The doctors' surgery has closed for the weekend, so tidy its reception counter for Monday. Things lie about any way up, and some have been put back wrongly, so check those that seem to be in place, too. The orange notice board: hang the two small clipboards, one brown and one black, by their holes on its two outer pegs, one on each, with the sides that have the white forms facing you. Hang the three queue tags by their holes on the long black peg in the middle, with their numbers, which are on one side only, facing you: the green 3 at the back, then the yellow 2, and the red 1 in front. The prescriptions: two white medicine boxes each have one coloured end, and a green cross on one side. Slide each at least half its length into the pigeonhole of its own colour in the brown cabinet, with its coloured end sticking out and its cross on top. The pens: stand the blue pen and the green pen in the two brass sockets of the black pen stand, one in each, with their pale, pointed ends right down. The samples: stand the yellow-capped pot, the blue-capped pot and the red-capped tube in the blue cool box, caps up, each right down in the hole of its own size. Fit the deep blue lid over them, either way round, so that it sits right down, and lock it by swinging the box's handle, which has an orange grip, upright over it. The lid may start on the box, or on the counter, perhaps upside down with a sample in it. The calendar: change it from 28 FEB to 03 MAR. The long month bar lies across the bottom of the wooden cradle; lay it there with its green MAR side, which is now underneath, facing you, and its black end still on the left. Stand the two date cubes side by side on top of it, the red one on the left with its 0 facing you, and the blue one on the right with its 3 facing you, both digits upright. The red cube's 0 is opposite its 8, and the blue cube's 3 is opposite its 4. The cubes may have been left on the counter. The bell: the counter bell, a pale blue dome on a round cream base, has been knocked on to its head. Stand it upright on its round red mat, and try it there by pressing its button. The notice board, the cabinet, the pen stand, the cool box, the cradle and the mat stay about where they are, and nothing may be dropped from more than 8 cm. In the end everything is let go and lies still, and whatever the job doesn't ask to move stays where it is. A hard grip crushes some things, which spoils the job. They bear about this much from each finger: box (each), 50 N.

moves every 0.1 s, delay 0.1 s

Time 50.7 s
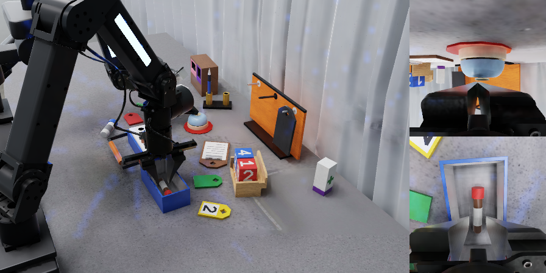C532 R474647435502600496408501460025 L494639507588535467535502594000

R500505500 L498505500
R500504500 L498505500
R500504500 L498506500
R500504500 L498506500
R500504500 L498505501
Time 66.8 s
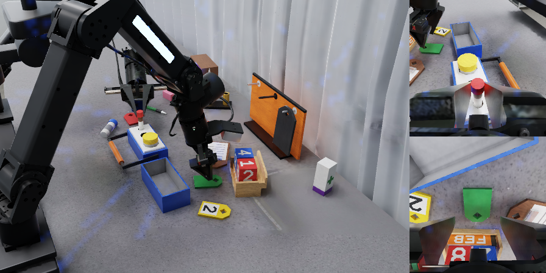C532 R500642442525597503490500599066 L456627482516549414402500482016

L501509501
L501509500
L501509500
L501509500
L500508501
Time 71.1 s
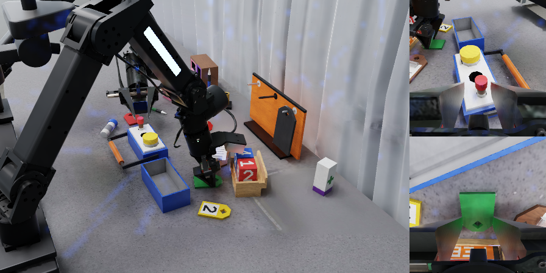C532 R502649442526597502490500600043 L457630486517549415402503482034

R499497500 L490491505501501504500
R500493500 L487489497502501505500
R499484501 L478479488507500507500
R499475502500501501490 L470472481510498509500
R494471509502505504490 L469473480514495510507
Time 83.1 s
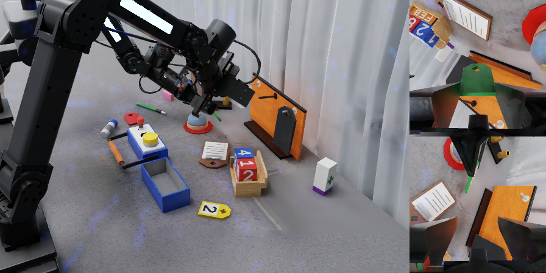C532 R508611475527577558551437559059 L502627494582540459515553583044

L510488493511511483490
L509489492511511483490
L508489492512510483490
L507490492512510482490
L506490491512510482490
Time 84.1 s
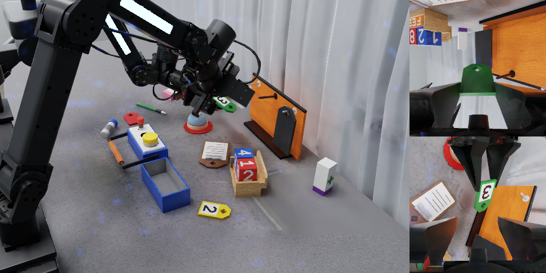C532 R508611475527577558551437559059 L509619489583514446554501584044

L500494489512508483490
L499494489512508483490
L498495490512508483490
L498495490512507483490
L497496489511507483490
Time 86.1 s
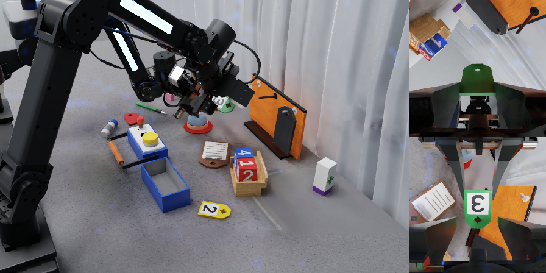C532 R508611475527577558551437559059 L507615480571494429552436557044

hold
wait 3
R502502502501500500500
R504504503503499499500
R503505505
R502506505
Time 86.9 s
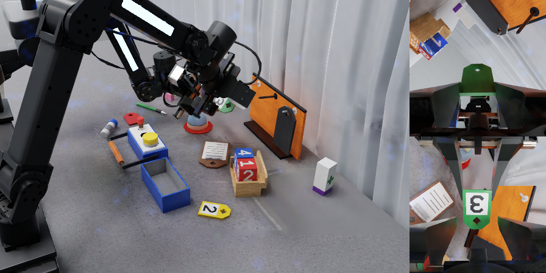C532 R509612476528575560550436558059 L507615480571494429552437557044

R502508506
R502508508
R501505507
R500503505
R500501503
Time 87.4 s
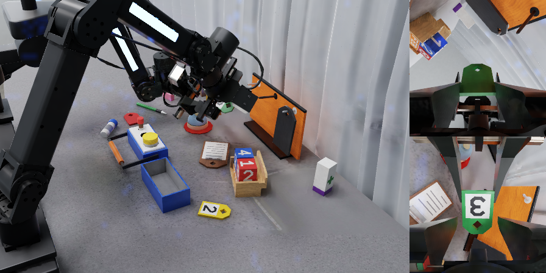C532 R511615478528575560550435558059 L507615480571494429552437557044

R499501503
R499501502500500501474
R499501502500500501474
R498500501500500501485
R498500501500500500491
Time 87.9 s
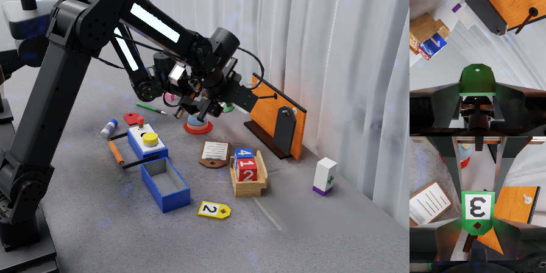C532 R511616478528575560550436558043 L507615481571494430551437558044

R498500501500500500491
R499500501500500500491
L500500500500500500514
L500500500500500500513
L500500500500500500509
hold
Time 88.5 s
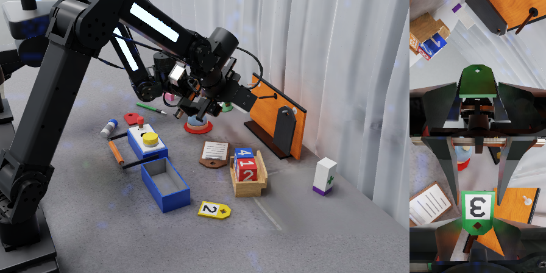C532 R510616479527575560550436558043 L507615481571494430552437558055

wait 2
L497501503
L494501506
R502500500499499497490 L488501513
R503500501497499493490 L483500520
R506501501494498487490 L481499525497496502500
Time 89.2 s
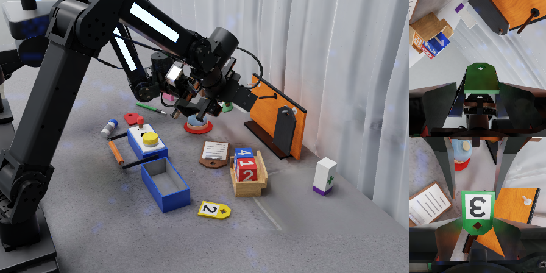C532 R511616479528575560549435558043 L504616482571494429552437558055

R506502502491497483490 L482497526495492505500
R507501503490496480490 L485494525492488507500
R508501502489496479490 L489493525491485509500
R509502502489496479490 L490496526490483510500
R510502502489496479490 L490498528490482510500
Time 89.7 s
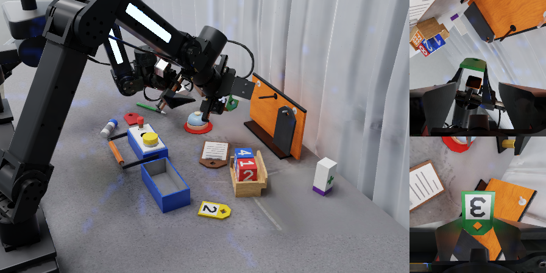C532 R513616480545572552527433569043 L496615494581496441549449571055

R509502502489497479490 L490502528490481510500
R509501502489497479490 L489504529490481509500
R509501502489496479490 L489507528491481509512
R510500502489496479490 L488509528491481508512
R510500502489497479490 L488509529491480508507
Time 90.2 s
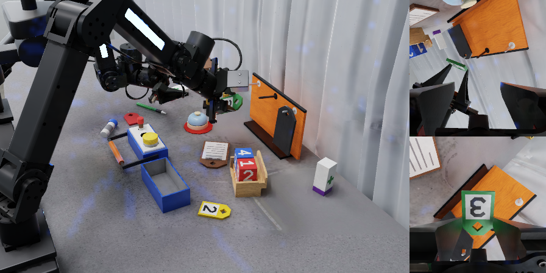C532 R517617481564563545502440580043 L490617505594503466533468589062

R508499502489497479490 L488509529491480508500
R508499502489497479490 L488508529492480507500
R509499502489497479490 L487510530492480508500
R509499503489496479490 L487511530491480508500
R508499503489496479490 L487510529491480508500
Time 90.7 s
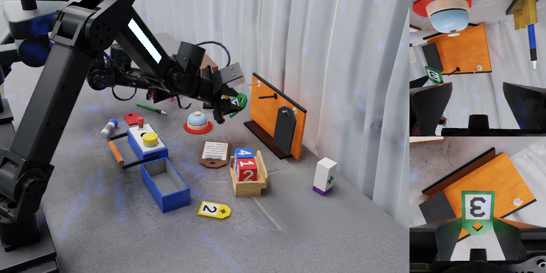C532 R521618483579547540481457588043 L484622517599514495507484598066

R507498503489496479490 L486510529491481508500
R507498503489497479490 L486510529492481508500
R507498503489497479490 L485511529492480508500
R507498503489497479490 L485512528492480508500
R506498503490496480490 L485514528492480508500
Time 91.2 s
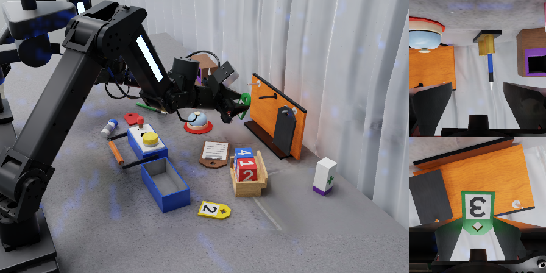C532 R525618484588527539465480592043 L478627529593529522479496598066

R505497503491496481490 L484515529492480508500
R504496503493498486490 L484518530494479507500
R503496502496499491490 L486518528496480506500
R502497501498499495490 L490514520497486504500
R503499501 L491513516498489504500
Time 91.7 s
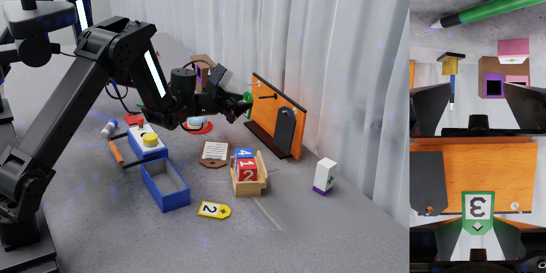C532 R526617485591512540459499591043 L471635541579543544451501587066

R504500501 L492512514499490503500
R504501501 L492512514499490503500
R503502502 L493509512499492502500
R503503502 L495506510499493501500
R501503502 L496505508500495501500
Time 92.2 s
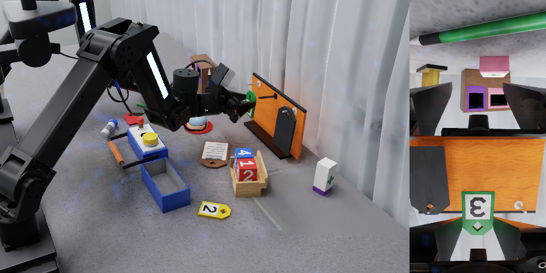C532 R529617485591510540460500592043 L468640546571548552440501580066

R502503502 L496505507500495501500
R503503502 L496505507500495501500
R503503502 L495505508500495501500
R503504502 L495505508500495501500
R502504501 L497503506501497501500
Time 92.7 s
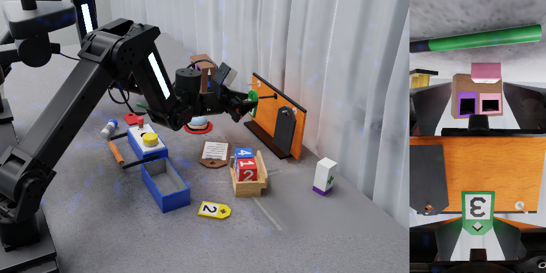C532 R530617485591510540460500592043 L467642548566550556435501576066

R500503501 L498501504
R499503501 L499500503
R499503501 L499500503
R499503501 L499500503
R499502501 L499499503
L500499502
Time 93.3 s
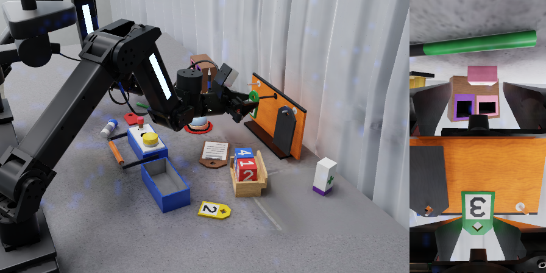C532 R530617485591510540460500592043 L466643549565550557434500575066

L500499502
hold
hold
hold
hold
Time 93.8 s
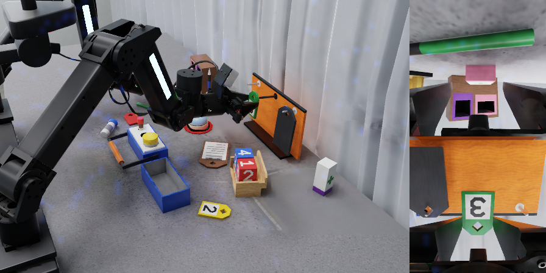C532 R530618485591511540459500591043 L466643549565550558433500574066

R501501500
R503502500
R504501500500500499490
R505501500
R507500501
R508498502
R506498501
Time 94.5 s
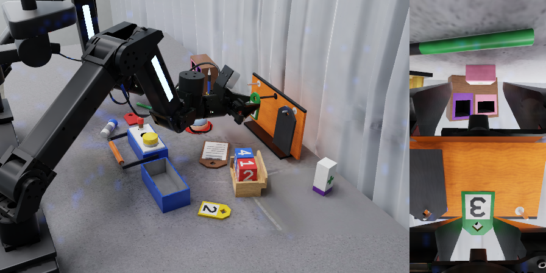C532 R532619486591510541459501591043 L466643549565550558433500574066

R506500501
R508501502
R506501501
R503500499
hold
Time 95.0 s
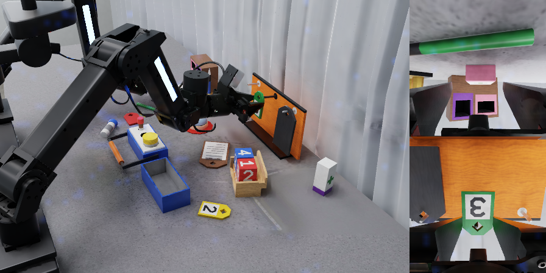C532 R534619487591510541459500591043 L466643549565550558433500574066

hold
hold
R506500502 L502502502
R511501504 L503504503
R513502505 L509508509
R513503504 L514511513
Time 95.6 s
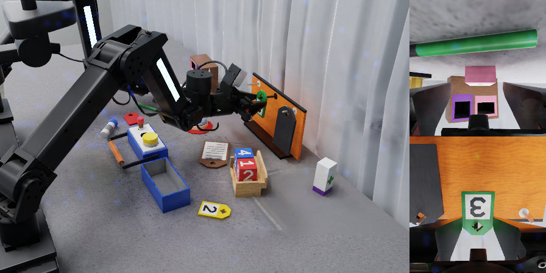C532 R537618488591510541459500591043 L467644551565549558433500574066

R513503505 L512511511
R513503506 L508510507
R510503504 L505507503
R507503503 L503505501
R504502502 L501504500499500501470
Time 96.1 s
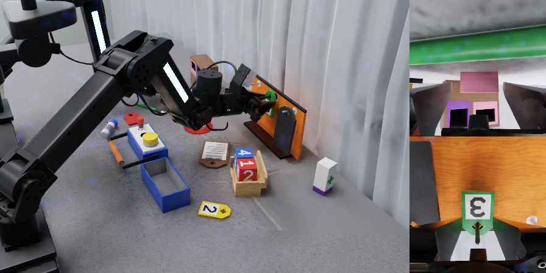C532 R542620490591510540459500591043 L472647555564549559432500574066

R502503501 L501503500499500501470
R501502500501500500519 L500503499499500501481
R501501500501500500519 L500503498499500501493
R501499500501500500513 L499503498498500501493
L499503499498500501493
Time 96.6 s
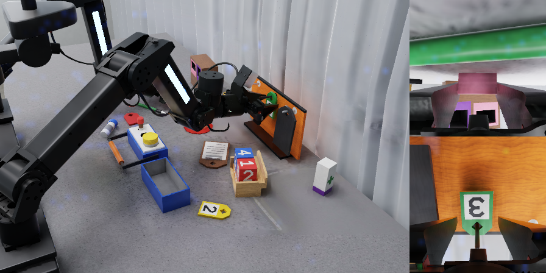C532 R543621491591510541459501591060 L472647556564549559432500574044

L499503499
L499503499
L498503498
R499500499 L498503499
R498500499 L498503499
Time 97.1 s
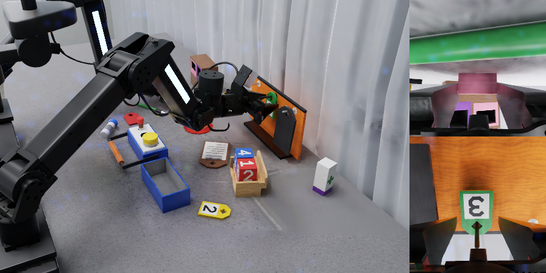C532 R543620491591510541459500591060 L472647556564549559432500574044

R492499496 L499499499
R486498493 L499495499
R483485488499499500500 L499486500
R482472484 L500478502500501500490
R489462482499499499500 L502473507500504500490
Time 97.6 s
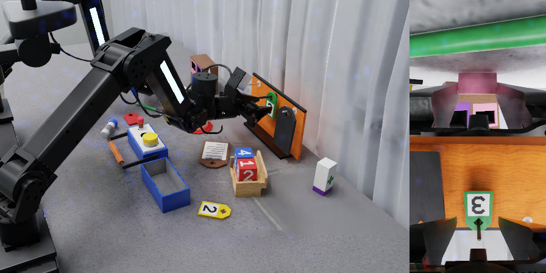C532 R538619487590512542458501591060 L471646555562553558432499574044

R494462481498498500500 L503472512500505501490
R496466480496498501500 L502476514500506502490
R496470477495498502500 L502479515499508504490
R495472476494497503500 L502480517498510504490
R494472476494497503500 L502480519497510505490
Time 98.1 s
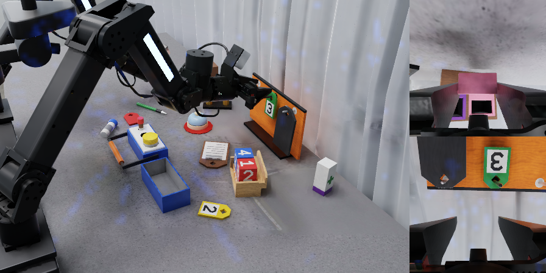C532 R535602477589514543456504590060 L470638560563560550438500579044

R494476472495497503500 L502481518498510505490
R493481469495497503500 L502481516498510504490
R493484467495496504500 L501482515498510504490
R492487466496496504500 L502484512499508503490
R491490465496495504500 L503486509500507501490
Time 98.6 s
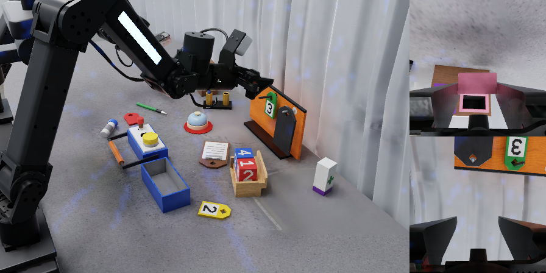C532 R532591463586521546452507587060 L468633567562569537448501586044

R491494464496495504500 L504487508501506500490
R494496477497497503500 L505488506502504499490
R494497477497497503500 L509490505503503498490
R491498472496496504500 L511491505503502497490
R491494462496496504500 L514490505503501497490
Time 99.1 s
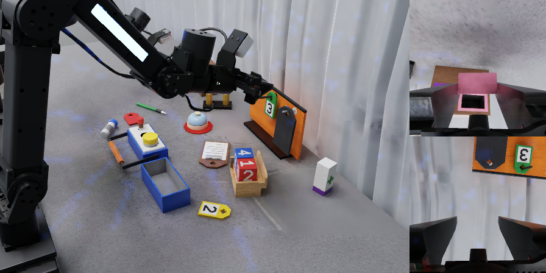C532 R529589449582528550446507584060 L468631569561572532453501588044

R494496476498497502500 L510492504503501497490
R492499478498496503500 L509493504503501497490
R490500472497495504500 L510493505503501497490
R491496462497496504500 L512493505503501497490
R493497477498497503500 L511492504503500497490
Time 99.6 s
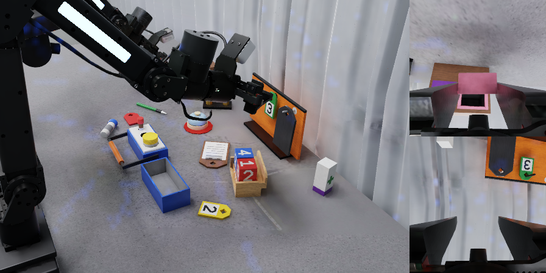C532 R527587434578534552442507581060 L470631570562572532453501588044

R491505480498496503500 L508493504503500497490
R490510474498495504500 L506493504503500498490
R490511465498496504500 L506493505503500497490
R490516469499495503500 L506493505503500497490
R490522474500495503500 L507492505503501497490
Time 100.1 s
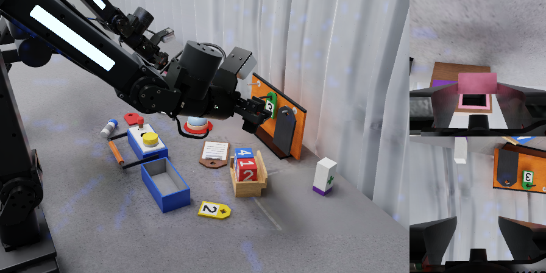C532 R524591420574540555439505579060 L470631569562572532453501588044

R492523477501496502500 L505494504502501498490
R495512486501497500500 L503496502
R496509490501497499500 L502498501
R496510491501497499500
R495513489
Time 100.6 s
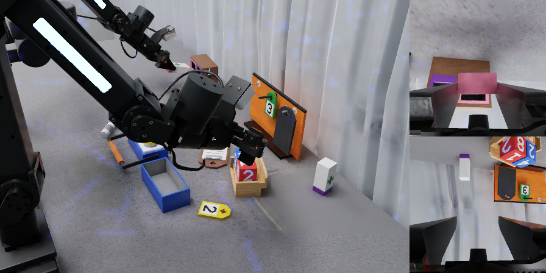C532 R521600411570542558436502576061 L472629571563570533453500588044

R496509492
R497506494500498499500
R497504495
R497503496
R497503497
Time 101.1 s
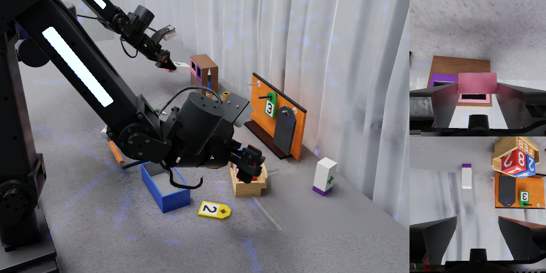C532 R520605407569543559435501576061 L472629571563570533454500589044

R497504497501498500500
R497504496
R497503497
R498500499
R498499500
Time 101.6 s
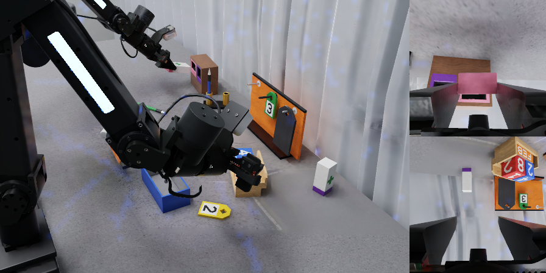C532 R519608405567543560434499575061 L472629571563570533454500589044

R498498501
R499498501
R499498501
R499498501
R499498501
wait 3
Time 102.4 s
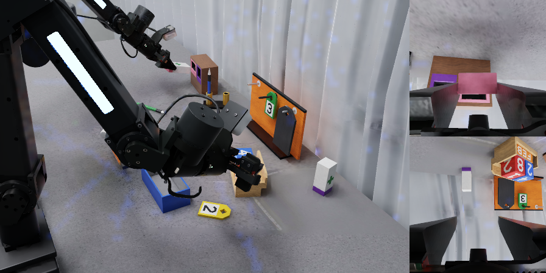C532 R519607405567542560433500575061 L472629571563570533454500589044

hold
L501499500501500499490
L502498499
L503498500
L503498500
L505498501
L506499502
L506500502
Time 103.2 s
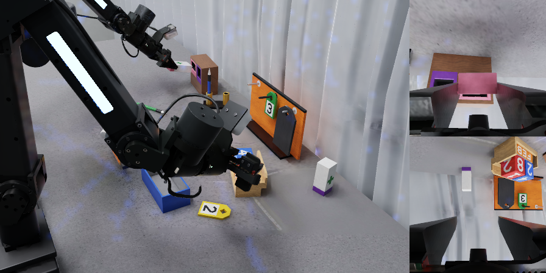C532 R519607405567542560433500575061 L474628571564569533454500589044

L506501502
L504501502
L503500500
L503499499
L504498499
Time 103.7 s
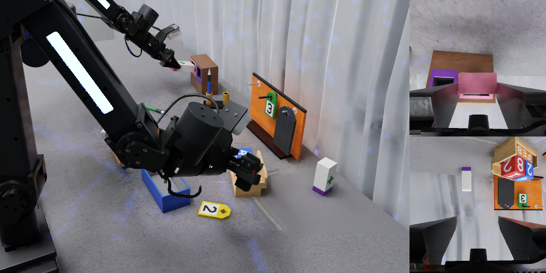C532 R519607405567542560433500575061 L476628571564569533455500589044

L504498498
L503500500500499499490
L504501502
L505502504502502495490
L506503505503504493490
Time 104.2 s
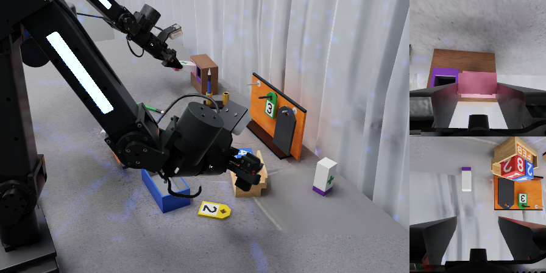C532 R519607405567542560433500575061 L478628571565569533455500589044

L505502502502503494490
L503500500501502497490
hold
hold
hold
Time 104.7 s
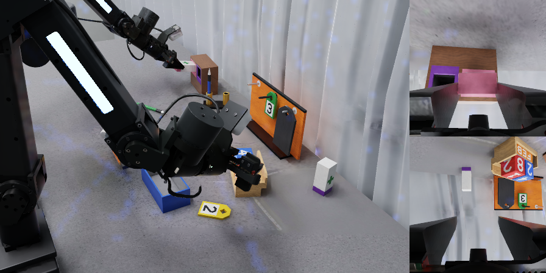C532 R519607405567542560433500575061 L479629572569564533457500590044

L502501501502502496490
L503503503503504493490
L505503503503506492490
L506503503503506492490
L506502503503506493490
L506502503503505493490
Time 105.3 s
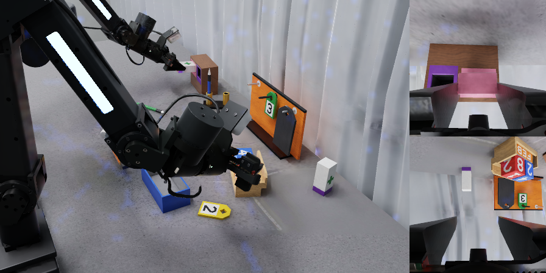C532 R519607405567542560433500575061 L481631574577556531463500593044

L504501502502504495490
L506500502501503497490
L507500503501502497490
L506501502501502497490
L506500502
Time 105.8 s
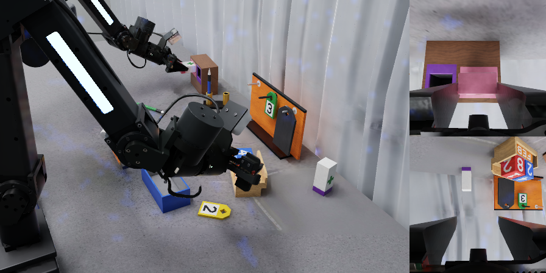C532 R519607405567542560433500575061 L483632575582550528467500595044

L508499502
L508499503
L507501503
L507501502
L507501502
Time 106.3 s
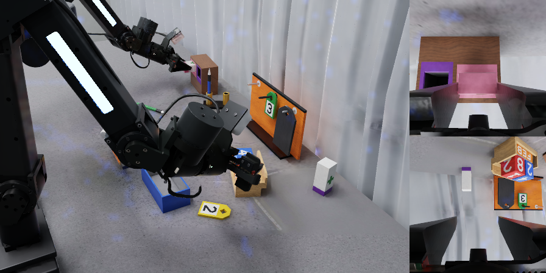C532 R519607405567542560433500575061 L486631577583548528469500595044

L505501502
L502501501
hold
hold
hold
R503503507500501500500 L500501501500499500518
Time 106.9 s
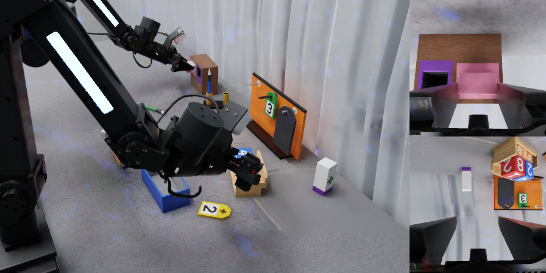C532 R519607405567542560433500575061 L488631577583548527469500595044

R506505514500502499500 L500501501500499500518
R511508524500505499500 L499500500499499500513
R516507529501507498500
R516506527501507498500 L498499499
R516506526502507497509 L494497498
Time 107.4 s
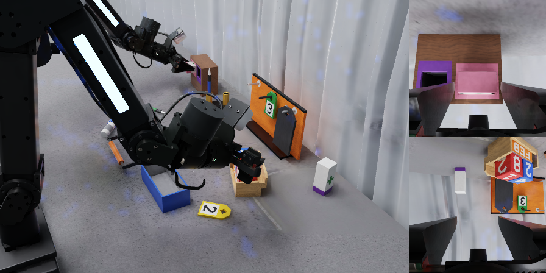C532 R522611415569542558435501576061 L488632577583548528468500595060

R516507528502507497509 L490494497
R516507530502507498505 L490490498
R516506530502507498514 L489488497
R517508530502508498514 L486488497
R515509528501508498508 L486488497
